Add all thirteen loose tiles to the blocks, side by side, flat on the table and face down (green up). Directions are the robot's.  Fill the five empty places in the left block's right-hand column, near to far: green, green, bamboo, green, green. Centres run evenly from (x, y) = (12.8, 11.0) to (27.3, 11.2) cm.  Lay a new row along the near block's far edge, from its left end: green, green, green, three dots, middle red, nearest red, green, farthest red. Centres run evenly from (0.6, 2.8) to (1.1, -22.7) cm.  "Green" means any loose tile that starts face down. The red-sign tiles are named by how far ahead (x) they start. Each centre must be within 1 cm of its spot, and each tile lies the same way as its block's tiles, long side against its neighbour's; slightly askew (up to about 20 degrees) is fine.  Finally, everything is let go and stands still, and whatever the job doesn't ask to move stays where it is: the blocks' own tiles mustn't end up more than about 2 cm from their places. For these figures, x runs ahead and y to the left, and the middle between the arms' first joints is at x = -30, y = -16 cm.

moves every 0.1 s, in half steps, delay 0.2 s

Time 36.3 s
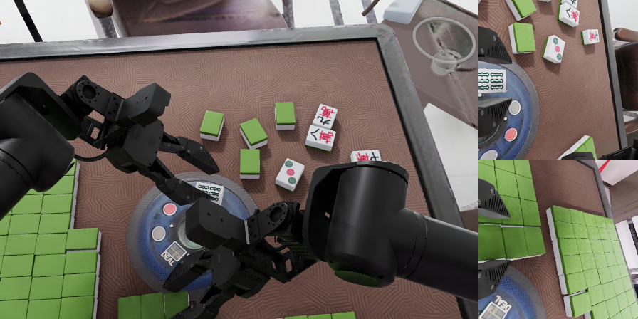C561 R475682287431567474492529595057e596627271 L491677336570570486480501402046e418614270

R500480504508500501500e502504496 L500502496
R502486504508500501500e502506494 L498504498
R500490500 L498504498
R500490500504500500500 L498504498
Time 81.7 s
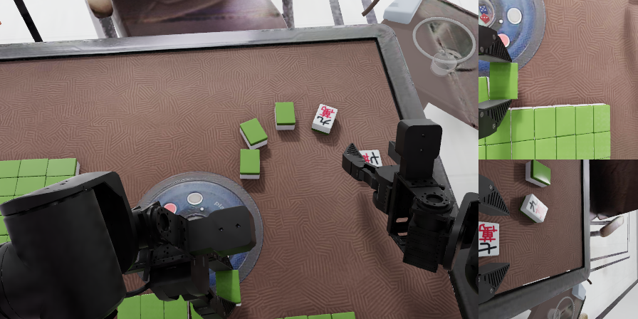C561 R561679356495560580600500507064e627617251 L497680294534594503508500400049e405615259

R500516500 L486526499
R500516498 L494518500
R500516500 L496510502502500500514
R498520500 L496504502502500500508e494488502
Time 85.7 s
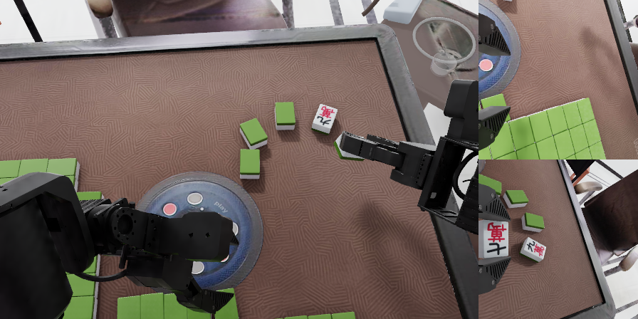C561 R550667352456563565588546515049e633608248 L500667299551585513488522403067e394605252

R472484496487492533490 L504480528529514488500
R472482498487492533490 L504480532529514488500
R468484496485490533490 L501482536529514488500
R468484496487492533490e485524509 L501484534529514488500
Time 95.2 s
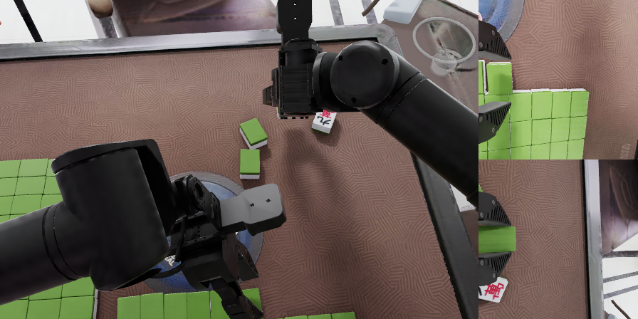C561 R525676381499587550600500503035e577607287 L508677290536592483507479402056e416616267

L496502502
L496502502
L496502502
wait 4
R506490496502496500490 L501490514502498498506
R511480491502494502490 L502480526504494496506
R523480482502492502490 L502478550506492494505
R530482472502492500490 L503482564507492492500
R536486469502492500490 L503486570505492492500e497472512
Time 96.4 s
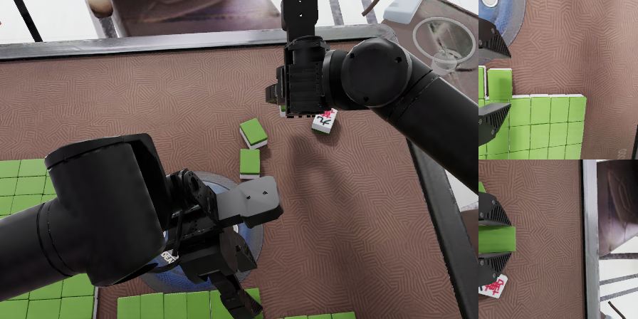C561 R526673379497586551600500506035e582607286 L508675294538592486510481402061e416615267

R535490469504492502490 L503490570504494494500e501472514
R537492467504492500490 L498494576506492494500
R537494465502492500490 L505496569504494494500
R535494467502492500490 L505498567504494494500
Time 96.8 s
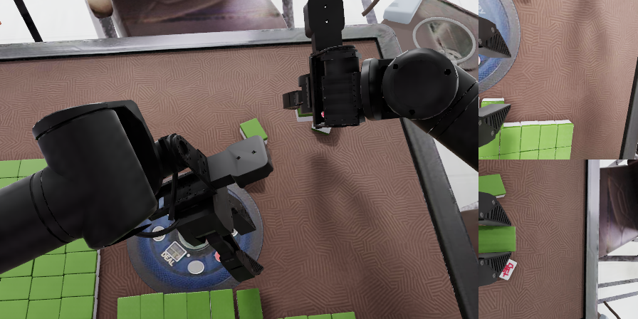C561 R533669374493585553599501512035e594608282 L508673308543590492514485402062e416611269

R537496467502492500490 L507496567505494492500
R537498465502492502490 L505498569505492492500
R539498465502492502490 L505500569504492494500
R539498465502492500490 L507500569504494494500
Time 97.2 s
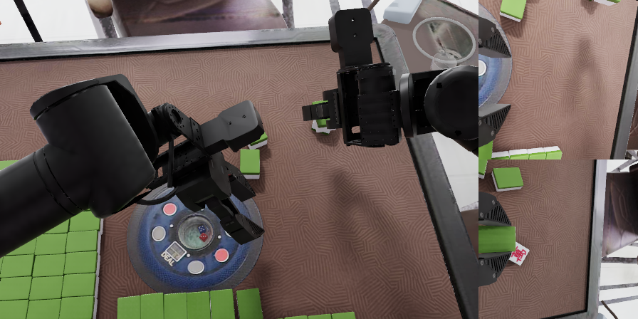C561 R541667366489583554598501518035e607608276 L509673324548588499519488402062e419610271

R537498467502492500490 L507500569504494494500
R537498467502492500490 L505502569504494494500
R539500467504492500490e543502459 L505502569505494492500
R539500467504492500490e543500457 L505504569505494492500
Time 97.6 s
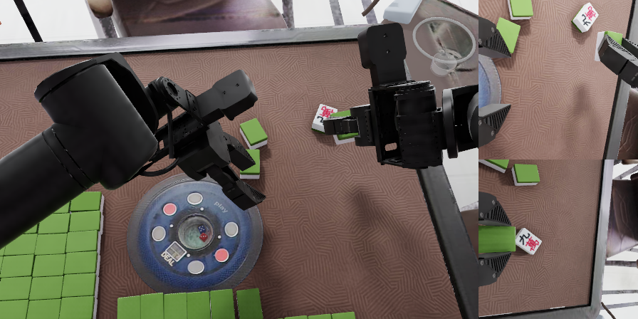C561 R548666360486583555597501524035e616607270 L510673337551586504522491403062e423610274

R539504465502492500490 L505506569504492494500
R541504467502492500490 L505504567504492494500
R541504465502494500490 L505504565505494492500
R539504467502494500490 L504506558505494492500
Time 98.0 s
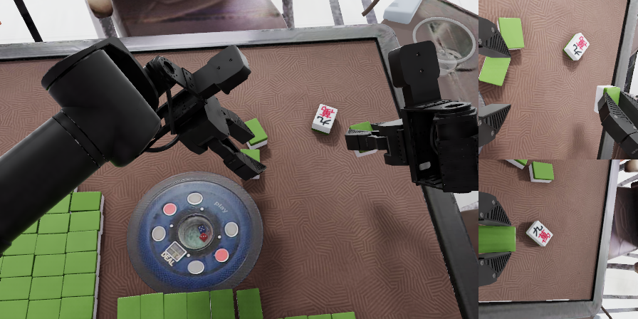C561 R556666353481581556595501531035e626605261 L510674352555583510527494404062e431610276

R535506469502492500490 L502506548505492492500
R523506482 L502502526502496496500
R519506485502496500490 L502504520502496496500
R515506485504494500490 L506504523504494494500
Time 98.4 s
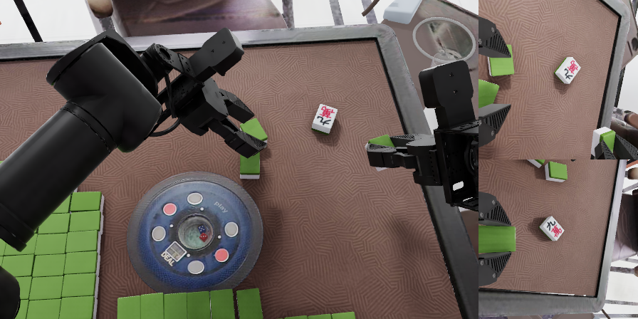C561 R562666348479580556594501534035e632602254 L510675361558580515531495405062e436611278

R517506489 L505504516502496496500
R509508489500496500490 L505502510502498494500
R511506489502492502490 L507502515505496492500
R511506493 L503504510502496496500
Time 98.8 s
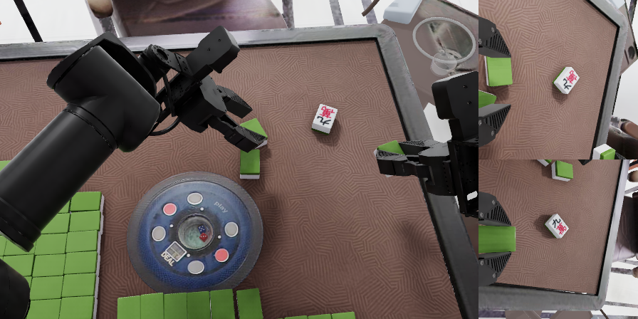C561 R565666345477579557593501537035e635599250 L511676365559578518533497406062e438611278

R511508493500496498490 L501504508502496496500
R505508490502494500490 L505500510504494494500
R507508492 L506502506502496494500
R507512492500496500490 L504502506502496494500
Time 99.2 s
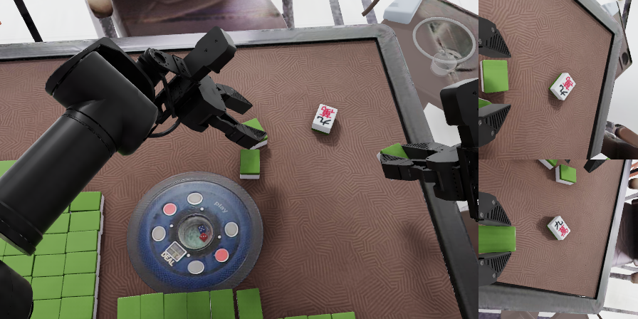C561 R566667344474578557591501541035e637598247 L511677368561576523537498407062e438613278

R507512492502492500490 L503504508504494494500
R509514493502492500490 L502508506505494492500
R505516492502492500490 L504508504505494492500
R502512494 L502504502504496496500
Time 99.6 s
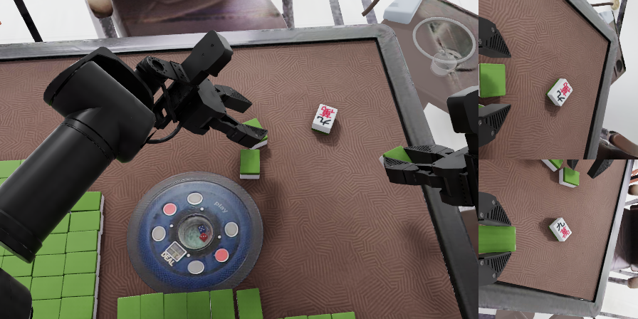C561 R568668343471577557589500545035e638596245 L511678369563573527540499408062e437615276

R502508494 L504498498
R500504498 L504496500
R500504498
R500504498
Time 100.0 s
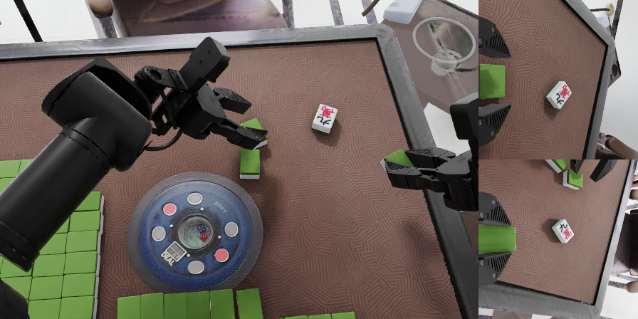C561 R568669342469576557588500548035e639596243 L511679370563571530542501409062e436617275

R500504498
R500504498
R500504498
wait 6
L504508500498502498500
L506516502
L502522502
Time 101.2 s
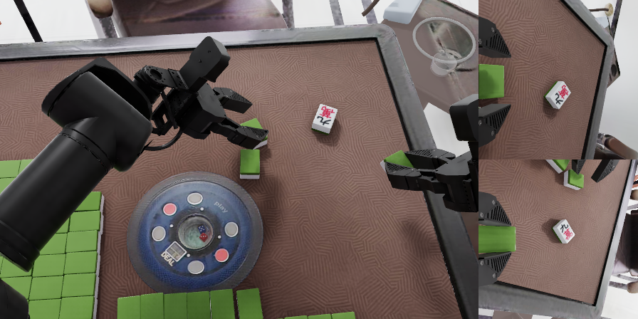C561 R568669342469576557588500548035e639596243 L512679370564571530542500409062e436618275

L498524498
L498524496
L498524498
L498516498500500502489
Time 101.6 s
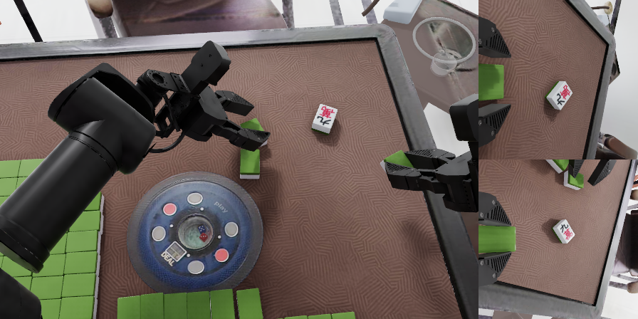C561 R568669342469576557588500548035e639596243 L512682371565570530542500409062e439618275

L498510498500500502489
L498504498500500502460
L496504498500500502460
L498490498500500502460
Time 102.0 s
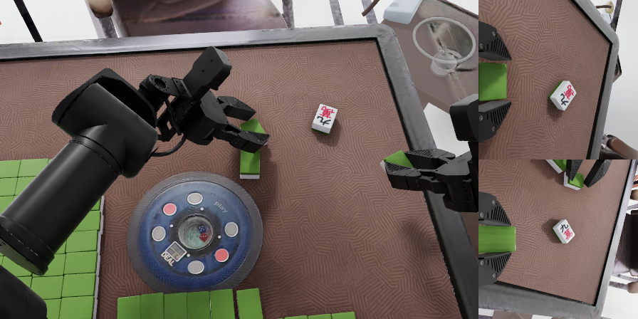C561 R568669342469576557588500548035e639596243 L513684370565570530542500409051e440619275

L496476500500500500460
L496450502500500500460
L496434504
L500452506
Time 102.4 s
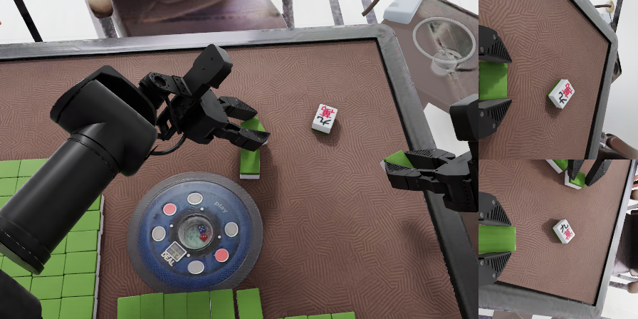C561 R568669342469576557588500548035e639596243 L512681369564571529542499409048e438618275

L500480504
L496500500
hold
L496500500
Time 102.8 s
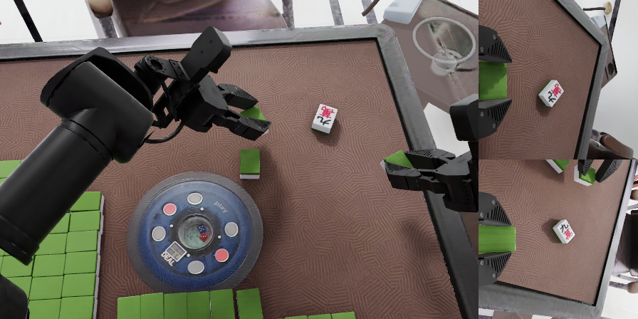C561 R568669342469576557588500548035e639596243 L513675370564571529542499409048e436616276

L496500500
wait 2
R490492493498504500490 L484490497500488500490
R483482485496508500490 L474480494500478500490
R462478471496508500490 L459476485502476500490
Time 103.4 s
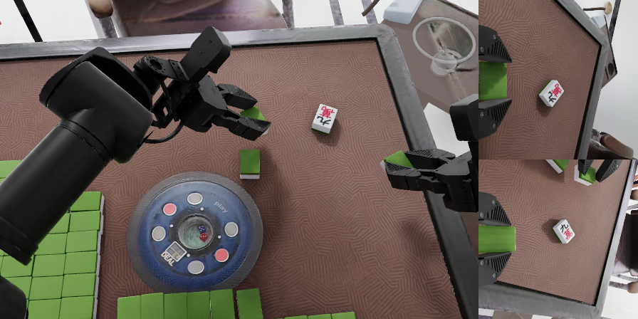C561 R568670342470577557588500547035e639596243 L512674370564571530544499410049e434616275

R455480464498508500490 L450478478502476498490
R445488456498506500490 L440486475500474498490
R447492456496508500490 L440488475500474500490
R446500452496506502490 L442490475500474500490
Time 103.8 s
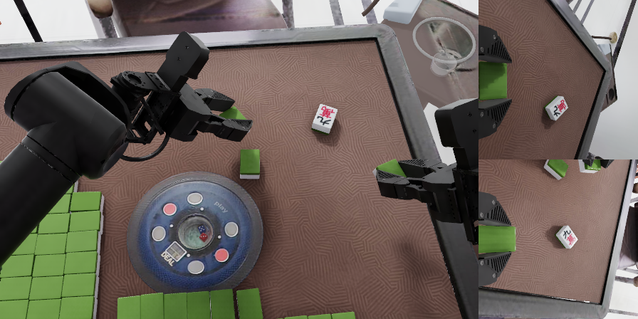C561 R562667336475579557591500540035e638597245 L502671368556571542560500420049e423620269

R447502454496506502490 L439492479502474498490
R448504450494508500490 L438494477500474498490
R446504452496506500490 L436496477500474500490
R446506450496506502490 L437496479502474500490
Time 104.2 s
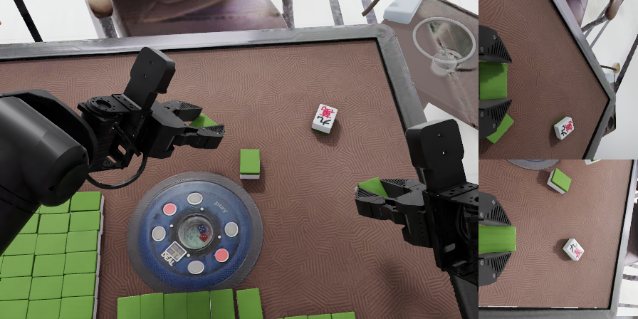C561 R553666327480580556594500534035e636601247 L489670363547571553575500434049e414625260

R448508450494508500490 L436500477500474498490e488538451
R446508450494506500490e466552519 L436502477500474498490e494540451
R444508450494506502490 L437500479500472498490
R448508450496508502490 L440500477500474500490
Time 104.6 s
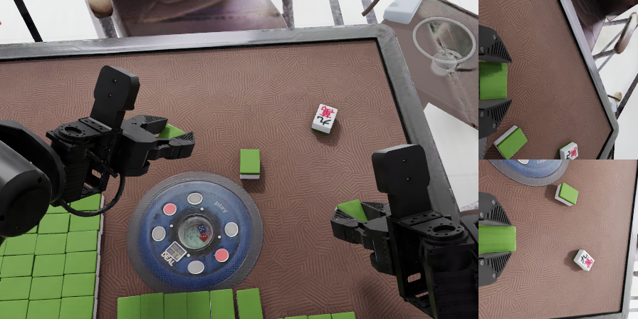C561 R544667318485582555596499527035e631609251 L475670359535571561586500450049e410631251

R448510450496506502490 L436502477500474500490
R448512450494506502490 L434504477500472498490
R448512452494508500490 L431508479500472498490
R448514452496508500490 L436510477500472500490
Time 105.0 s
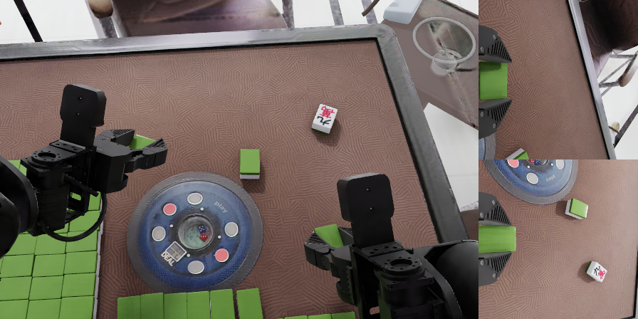C561 R535669309488583554598500521035e623618256 L461670354522571567595500468049e409637242

R448516450496506502490e461436591 L440510477500472500490
R459514459498504498490 L445512480500474498490
R463516465498504494490 L449514482500474498490e505518464
R474520474498504494490e413410594 L463518485500472498490
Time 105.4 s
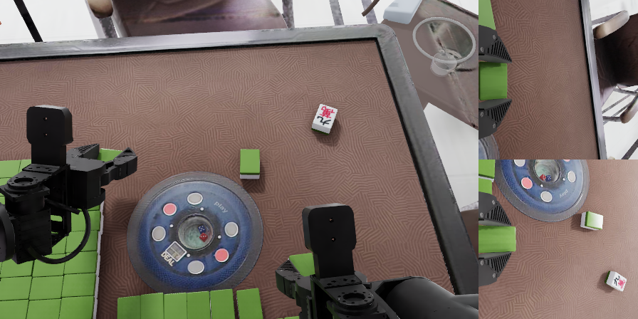C561 R525672299491586551599503513035e614617266 L448672350508571570599501488049e409642233

R485520487500504494490 L475522490500472498490
R494532498 L492534495500486498490
R498542502e471496514 L500544500
R502542494e477498510 L503544492
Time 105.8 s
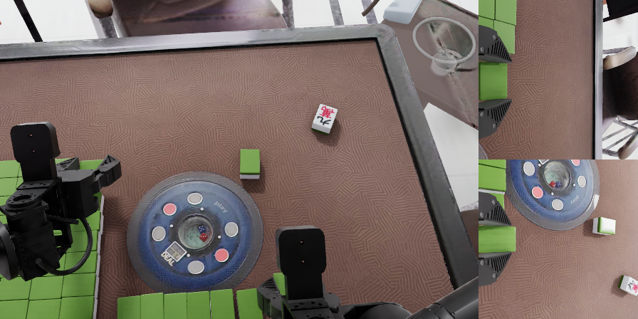C561 R519677294495586550600501509035e600603282 L440676347495571571600500507049e412646227

R505532488 L503538484
R501522490 L501524490
R500518494 L502516494
R498508498500500500514e483488511 L500508500500500500514
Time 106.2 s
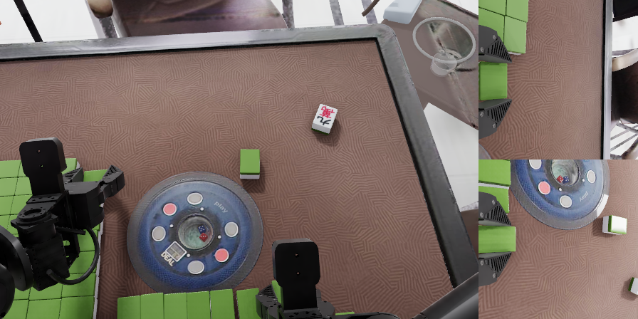C561 R520684293496586550600500508035e596603283 L440683346495571570600500508049e413648224

R500504500500500500509e479478514 L500506498500500500509
R500492502499500516508 L502502498499500516507
R502484500498500532500 L504496500497500534500
R508486505497502536500 L510488503497502538500
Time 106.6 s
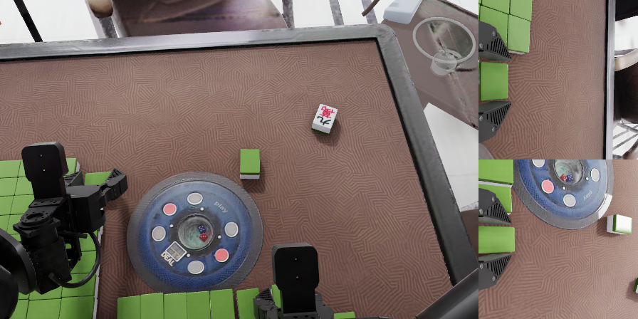C561 R519686292493587550600503508042e596602284 L439685345492571570600503508056e413648224

R506490506497502538500 L508486505497504538500
R494496504496502522500 L496490504498502522500
R486502497 L486496501
R472498496 L474500498
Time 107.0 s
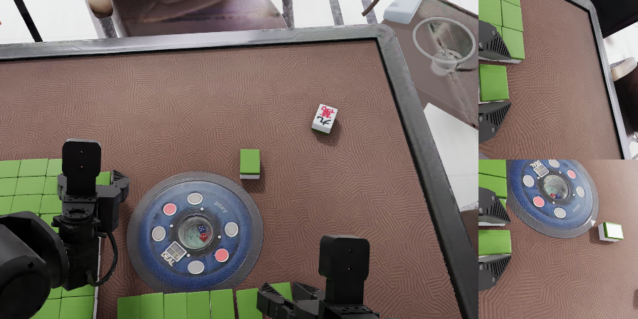C561 R518683293471583548596529508043e610601277 L439683345475568569596528507056e415648229

R476500496 L474500498
R488498499 L490496499
R496494500 L498492500
R504470500501500488500 L504470500501500490500
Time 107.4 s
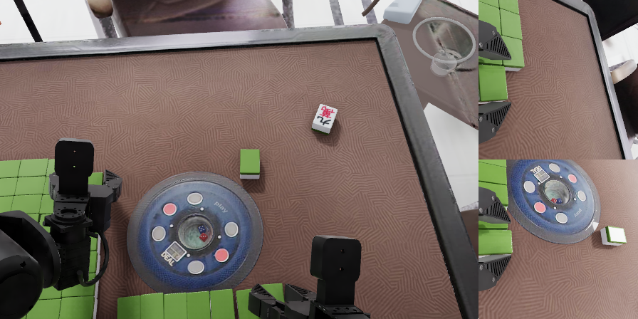C561 R514683293471583548595530507043e607602278 L435683345474568569595529507056e414647229

R508448501502498478500 L510448503504500480500
R494456504505496490500e485480513 L502460506505500486500
R494480506e500498502 L498486504
hold
